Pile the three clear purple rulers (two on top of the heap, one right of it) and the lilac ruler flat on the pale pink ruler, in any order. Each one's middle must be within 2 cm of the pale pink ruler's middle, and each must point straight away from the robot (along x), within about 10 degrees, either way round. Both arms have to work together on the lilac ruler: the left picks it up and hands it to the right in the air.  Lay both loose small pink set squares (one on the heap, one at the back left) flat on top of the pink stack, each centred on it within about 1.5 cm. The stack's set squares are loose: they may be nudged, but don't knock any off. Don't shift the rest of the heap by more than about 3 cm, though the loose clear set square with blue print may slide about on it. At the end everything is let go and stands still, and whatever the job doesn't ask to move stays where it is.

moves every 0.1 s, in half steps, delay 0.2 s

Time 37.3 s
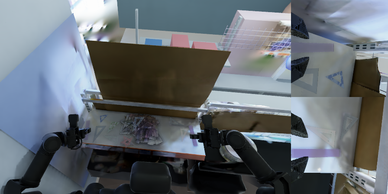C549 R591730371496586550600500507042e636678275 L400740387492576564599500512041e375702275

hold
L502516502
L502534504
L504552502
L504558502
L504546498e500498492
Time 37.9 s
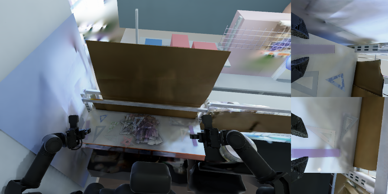C549 R591730371496586550600500507042e636678275 L399744387492576564599500513041e376703275

L504532496e498492494
L502518498
L502510500
L502504500498500500478
L502502500498500500478
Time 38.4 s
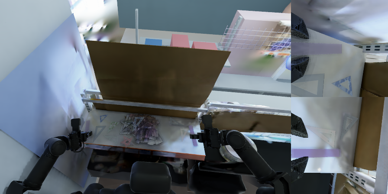C549 R591730371496586550600500507042e636678275 L399753388492576564599500513041e376704272

L500504498500500500483
L498506496500500500492
L498506496498500500492
L498506496498500500492
L498494496
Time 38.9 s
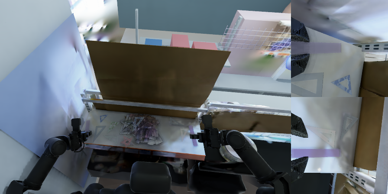C549 R591730371496586550600500507042e636678275 L400753388492576564599500512027e376703273

L498482498
L500458500
L500438504
L500454508
L500480508
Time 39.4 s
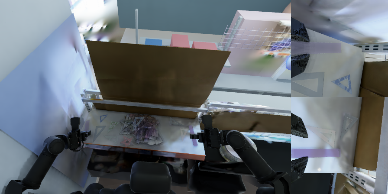C549 R591730371496586550600500507042e636678275 L400749387492578563599500512027e375702274

L502494504
L502496502
L502496502
L500496502
L500496502
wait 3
